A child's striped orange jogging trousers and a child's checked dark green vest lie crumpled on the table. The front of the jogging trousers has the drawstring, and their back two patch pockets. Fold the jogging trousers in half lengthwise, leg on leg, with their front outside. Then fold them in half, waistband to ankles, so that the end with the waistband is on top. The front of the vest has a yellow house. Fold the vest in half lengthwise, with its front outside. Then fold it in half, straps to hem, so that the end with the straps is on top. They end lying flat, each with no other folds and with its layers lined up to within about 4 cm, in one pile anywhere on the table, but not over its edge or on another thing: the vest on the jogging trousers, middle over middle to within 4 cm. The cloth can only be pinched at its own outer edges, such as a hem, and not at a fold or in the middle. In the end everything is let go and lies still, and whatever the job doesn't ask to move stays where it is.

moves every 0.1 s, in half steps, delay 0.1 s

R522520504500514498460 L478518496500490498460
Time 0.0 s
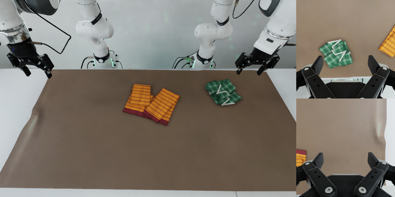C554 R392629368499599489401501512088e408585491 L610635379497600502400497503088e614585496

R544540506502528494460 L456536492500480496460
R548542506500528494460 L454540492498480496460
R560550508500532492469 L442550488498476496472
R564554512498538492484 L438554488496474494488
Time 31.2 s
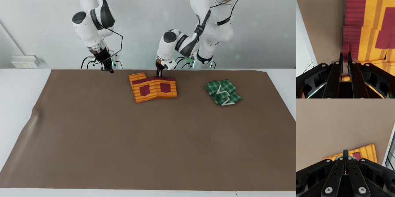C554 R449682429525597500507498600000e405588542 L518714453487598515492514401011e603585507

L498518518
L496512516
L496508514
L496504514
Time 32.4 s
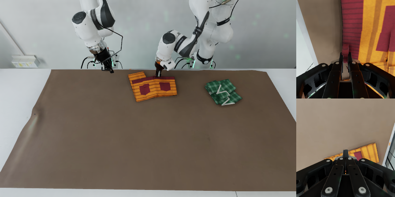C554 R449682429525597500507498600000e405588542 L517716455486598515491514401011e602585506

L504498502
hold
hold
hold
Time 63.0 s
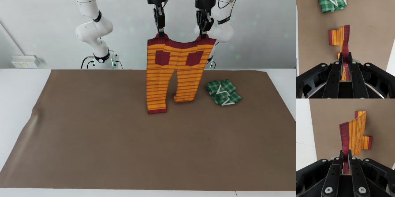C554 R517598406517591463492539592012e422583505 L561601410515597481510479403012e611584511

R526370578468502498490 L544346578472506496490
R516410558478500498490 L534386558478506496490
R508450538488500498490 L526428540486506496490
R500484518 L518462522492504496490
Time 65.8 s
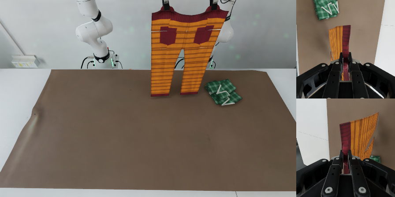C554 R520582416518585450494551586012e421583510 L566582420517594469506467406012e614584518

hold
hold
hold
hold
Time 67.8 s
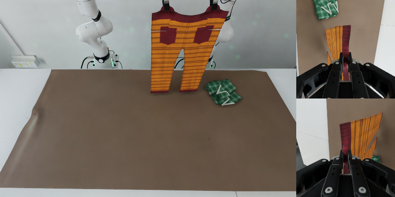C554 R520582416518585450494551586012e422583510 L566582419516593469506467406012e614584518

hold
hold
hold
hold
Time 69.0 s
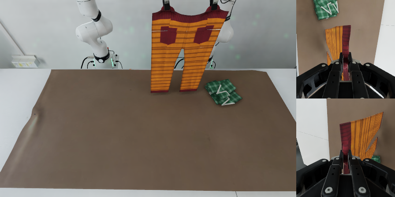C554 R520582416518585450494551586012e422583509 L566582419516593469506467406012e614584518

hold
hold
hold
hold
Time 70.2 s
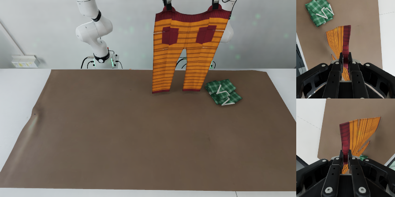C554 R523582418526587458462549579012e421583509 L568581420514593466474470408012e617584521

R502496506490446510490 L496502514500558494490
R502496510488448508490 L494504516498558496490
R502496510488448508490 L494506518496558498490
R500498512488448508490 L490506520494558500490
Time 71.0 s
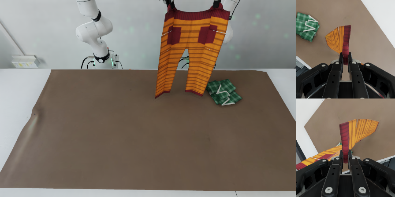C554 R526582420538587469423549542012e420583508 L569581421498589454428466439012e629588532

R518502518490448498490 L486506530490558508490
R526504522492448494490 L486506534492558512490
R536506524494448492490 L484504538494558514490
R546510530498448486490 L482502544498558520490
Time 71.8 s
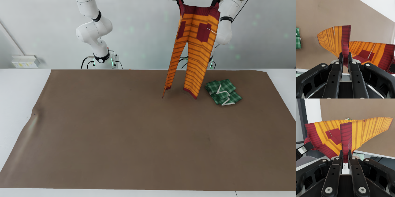C554 R538581430559581496419559497012e421583505 L568583429462584461413453485012e648595537

R564516536514466480490 L466488552514542528490
R554514530514472484490 L468486550514536524490
R536510518510482488490 L474484540510526516490
R530506516510486490490 L478482538510522514490
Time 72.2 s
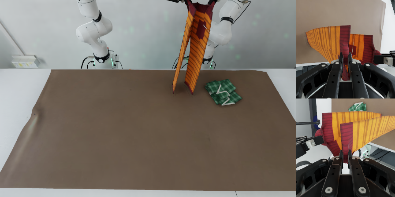C554 R547584435565575512426566490012e424584502 L566584433447581473417444496012e654598535

R524502516508488492490 L480482540510520512490
R524502516508488492490 L482482540510518512490
R522502516508488494490 L484480538508518512490
R518504514508490494490 L486480538508516512490
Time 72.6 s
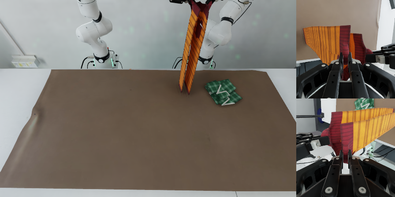C554 R551584438568571519430570489012e425584500 L564584435442579480420441498012e656598533

R518504512508490496490 L488480538508516510490
R516506512508490496490 L488480538508516510490
R516504512506490496490 L488480536508516510490
R512504510504492496490 L488480532506514508490
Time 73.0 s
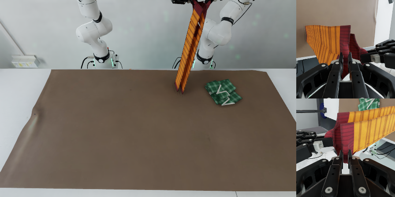C554 R553584439569569524432572488012e426585499 L563584437439578484421439500012e657598532

R506502506502494498490 L490480530504512506490
R502502504 L492478528502510506490
R502502504 L492478528502508506490
R500502504 L492478528502508506490
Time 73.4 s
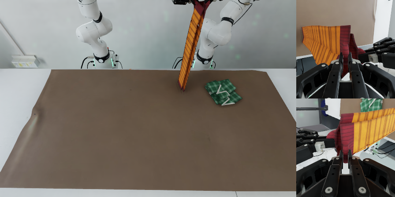C554 R554584440569568525433573488012e427585498 L563584438438577487422437501012e658599531

R500502504 L494480522500506504490
L496484514
L498486508
L496490502
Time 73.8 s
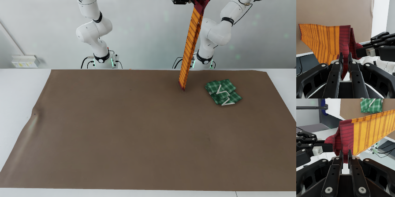C554 R554584440569568526433573487012e427585498 L563582440436576489423436502012e658599531

L494492500
L494494498
L494496496
L496498494
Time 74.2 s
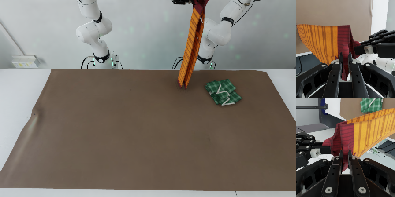C554 R554585440569568527433573487012e427585498 L562581441436576489423436503012e658599531

L498502492
R500496498 L498504492
R498496500 L498504492
L498504492
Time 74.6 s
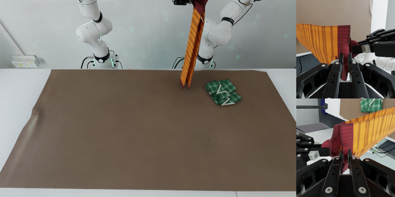C554 R554585440569568527433573487012e427585498 L562581441436576489423436503012e658599531

L500502492
L500502492
L502500494
L504498494
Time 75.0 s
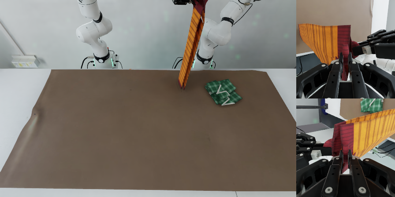C554 R554585440569568527433573487012e427585498 L562581441436576489423436503012e658599531

L504498496
L504500496
L502500496
hold
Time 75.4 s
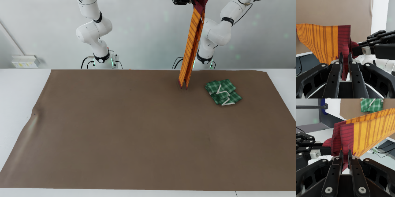C554 R554585440569568527433573487012e427585498 L562581441436576489423436503012e658599531

hold
hold
hold
hold
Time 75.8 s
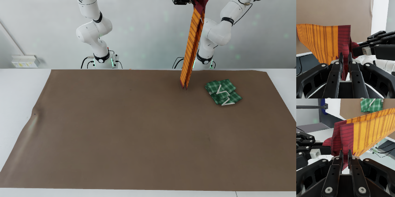C554 R554585440569568527433573487012e427585498 L562581440436576488423436502012e658599531

hold
hold
hold
hold
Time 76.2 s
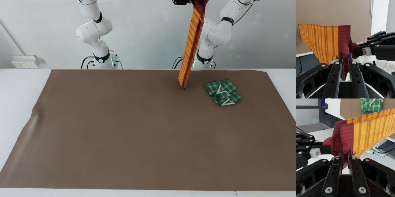C554 R554585440569568527433573487012e427585498 L562581440436576488423436502012e658599531

hold
hold
hold
hold
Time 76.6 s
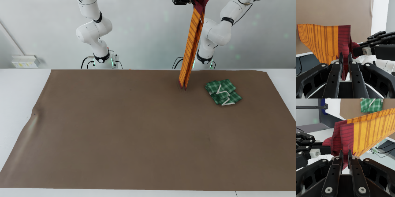C554 R554585440569568526433573487012e427585498 L562581440436576488423436502012e658599531

hold
hold
hold
hold
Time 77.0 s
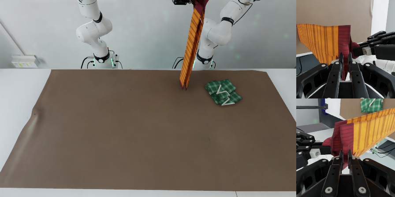C554 R554585440569568526433573487012e427585498 L562581440436576488423436502012e658599531

hold
hold
hold
hold
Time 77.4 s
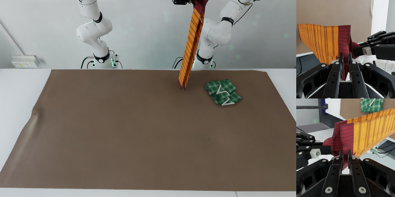C554 R554584440569568526433573487012e427585498 L562581440436576488423436503012e658599531

hold
hold
hold
hold
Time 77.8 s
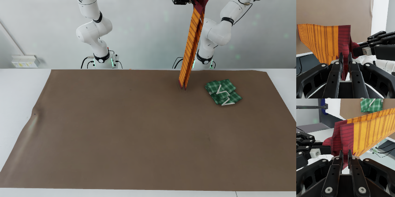C554 R554585440569568526433573487012e427585498 L562581440436576488423436502012e658599531

hold
hold
hold
hold
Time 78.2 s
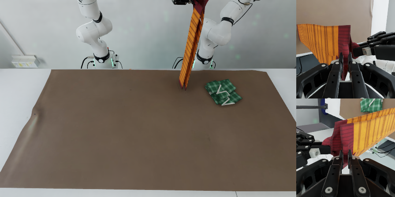C554 R554585440569568526433573487012e427585498 L562581440436576488423436502012e658599531

hold
hold
hold
hold
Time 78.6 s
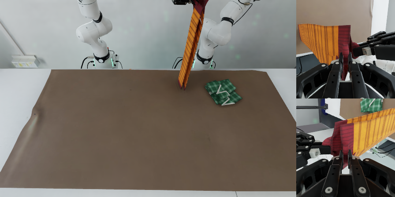C554 R554585440569568526433573487012e427585498 L562581440436576488423436502012e658599531

hold
hold
hold
hold
hold
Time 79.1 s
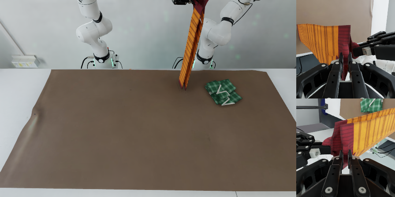C554 R554585440569568526433573487012e427585498 L562581440436576488423436502012e658599531

hold
hold
hold
hold
R490518498500500502490 L490520500502500506490
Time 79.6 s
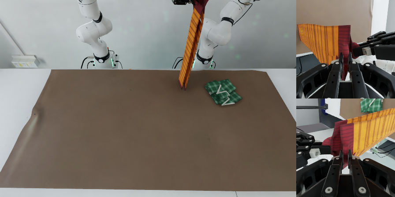C554 R554585440569568526433573487012e426585498 L562581440436576488423436502012e657599531

R478536496 L480538498502500512490
R452540496 L454544496502500512490
R428536496498500502490 L436546502502502512490
R408524498 L422536508502504510490
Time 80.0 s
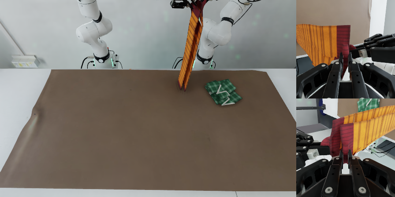C554 R550590439568569526431572489012e424584501 L557585438434574487425433502012e657598532

R396514498 L412526508502504508490
R390510502 L404520506502502508490
R388512506500496500490 L400516502502502506490
R390514506 L396518500504502506490
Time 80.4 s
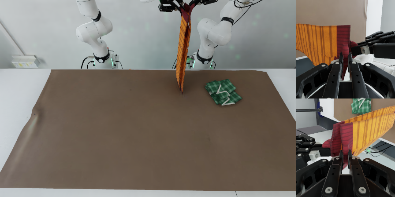C554 R536591437568569524431571489012e417582507 L544588438432572487427431503012e654596531

R392516506500494500490 L396518500506500506490
R420512508500494500490 L422514502506500504490
R420512508502492500490 L424514504506500506490
R418514506502492500490 L420512506506500506490
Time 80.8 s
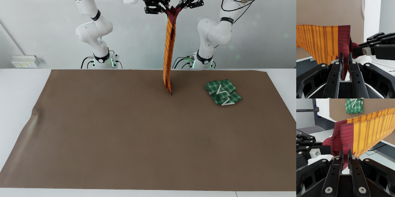C554 R521594436567570524430571489012e411582514 L530591435431571487428431504012e648592527

R430512506502492498490 L432508508506500506490
R422512502500494498490 L422512510506500506490
R414514504500494498490 L414516508506500506490
R422512508500494498490 L424512508506500506490
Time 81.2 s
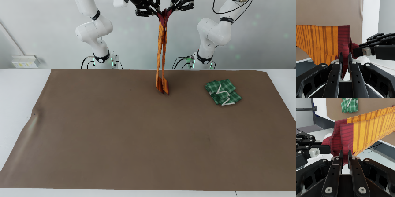C554 R513596435567570524430571489012e408582517 L521593435431571487428430504012e644590525

R416518506500494498490 L418518506506500506490
R412522506500494498490 L412520506506502506490
R420522506500494500490 L420518506506502506490
R414530504 L416524506506500506490
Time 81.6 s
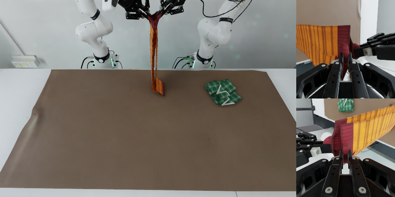C554 R501599434568569524431571490012e405583521 L510597434430570487429430504012e638588522

R412536502498494500490 L412528504506500506490
R414538502498494502490 L416528504506500506490
R412546502498494502490 L416536504506500506490
R410550502498494504490 L416540504506500506490
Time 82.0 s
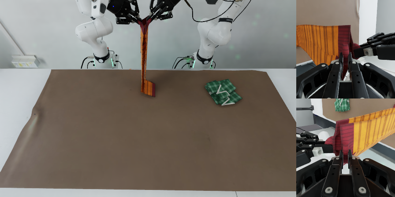C554 R491605433569569525431572490012e402583524 L499603433429569487430429504012e632586518

R412552502498494504490 L418542504506500506490
R412554502498494502490 L418546504504502506490
R412556502498494502490 L416550504504502506490
R414556504498494502490 L420550504504502506490
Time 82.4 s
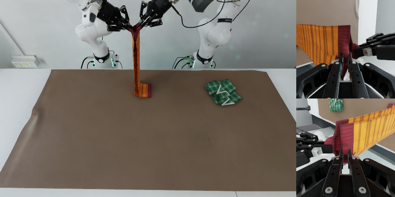C554 R478614431569569525431572490012e400584527 L486612431428569487431428502012e624584513

R412558504498494504490 L418552504504502506490
R412558504498494504490 L418554502502502506490
R414556504498494502490 L420552502502504506490
R414556504498494502490 L418552502502504506490
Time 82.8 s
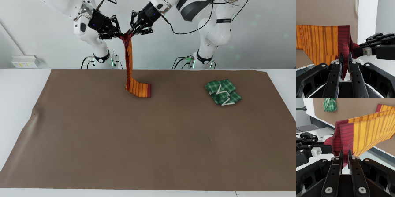C554 R469622430568569524431572490012e399584529 L477620430428568488432427501012e617584510

R414556504498494502490 L416550502502504506490
R416554504498494502490 L418546500500502506490
R416554504500494502490 L416548500500502506490
R416556504500492502490 L414550500500502508490
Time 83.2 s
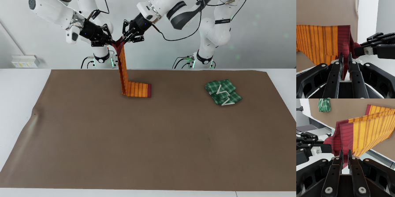C554 R458632428568569524431572490012e398585529 L467630428427567488432426502012e608584505

R418554504500492502490 L416548500502502508490
R418556502500492502490 L414550500502502508490
R418558498500494502490 L414550498500502508490
R420558496500494504490 L414548498500502508490
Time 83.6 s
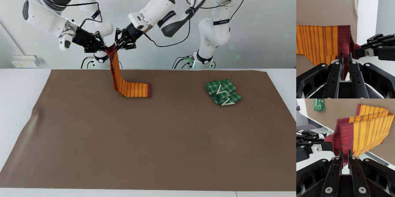C554 R447640428569569524432572489012e397585530 L456639427425565488434425501012e599586501

R418560492500494504490 L414550498500502508490
R416564486500494504490 L412550498500502508490
R418564482500494504490 L414546498500502508490
R416566478502494504490 L410546498500502508490
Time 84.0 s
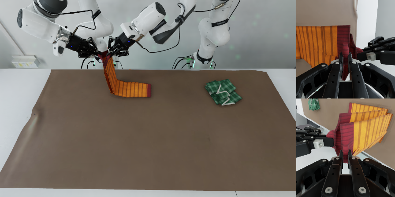C554 R436649428569568524432572489012e397585529 L446649425424564489436423501012e588590497

R414566478502494504490 L408544498500502510490
R416562478502494504490 L410540498498502510490
R412560478500494504490 L408540498498500512490
R408560480500494506490 L406538498500500512490
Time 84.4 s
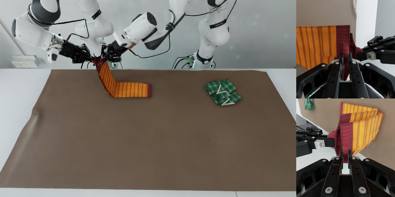C554 R426657427569568524433573489012e397584525 L435657425422561489438421501012e578595493

R412554482502494506490 L412534496500500512490
R408552482502494506490 L410532494500502512490
R402550480502494506490 L406532492500502514490
R406544480502494506490 L412526494500500514490
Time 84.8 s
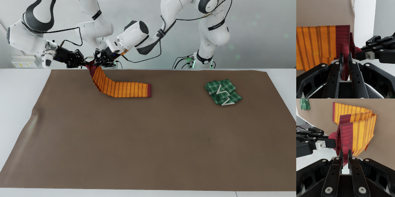C554 R416665427570568523433573489012e397583520 L424665424419558490441419501012e569602489

R400544478502494506490 L408528494500500514490
R402542478504492506490 L408528496498500514490
R406540480504492506490 L412524496498500514490
R424528484506492506490 L432512498498500512490
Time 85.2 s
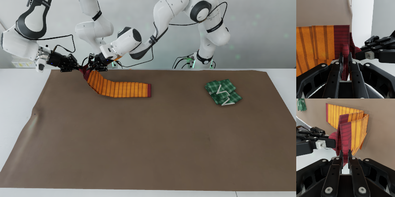C554 R404672425571568521433573489012e398583513 L412672423417554489445416501012e560611485

R432522488506490506490 L440508498500500512490
R438516492506490506490 L446502500500502512490
R442514494506490506490 L450498502500502510490
R444512496506490506490 L454498502500502510490
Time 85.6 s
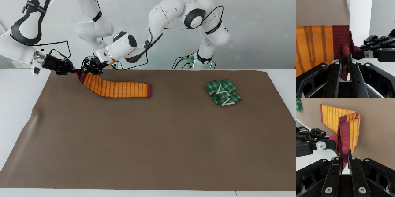C554 R399675424570568521433573488012e398583508 L407675422415552489447415501012e556617483

R448510496506490506490 L458496504498500508490
R450508496506490504490 L462496506498500508490
R452506498508490504490 L464496508498500508490
R454506498508490504490 L466496510498502506490
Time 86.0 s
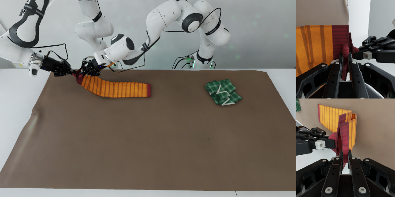C554 R396677423570568521432573488012e399583505 L403677421414550489449414500012e553621481

R454506496508492504490 L466496512498502506490
R460504496506492504490 L470492512498502506490
R466500496506492504490 L474490514498502506490
R470496498506490504490 L478488516
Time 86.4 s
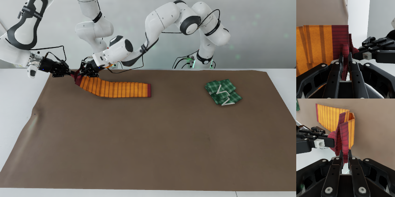C554 R393679423570568522432573489012e399584503 L401678421414549489450413500012e552624481

R474494498506490504490 L482486514
R474494498506492504490 L484486514
R474494498506492504490 L486486514
R474496496506492504490 L488488512
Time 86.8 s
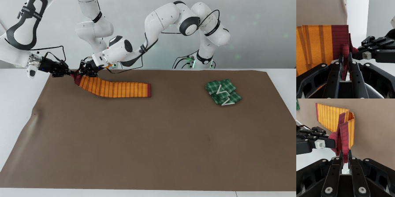C554 R393678424569568523432573488012e399584501 L400677421413549490451413501012e551625481

R480498494504494504490 L492494508
R488500494 L494498506
R494500496
hold
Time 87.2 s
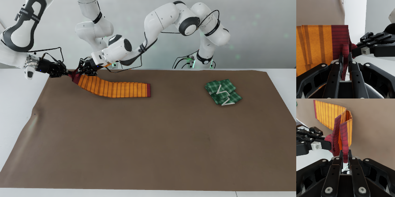C554 R390678423567569527431572488012e400584498 L399676423413547490452412501012e551625481

R502496502
R504496504
R504496504
R506496504
R506496504
R506496504
R506496504
R506496504
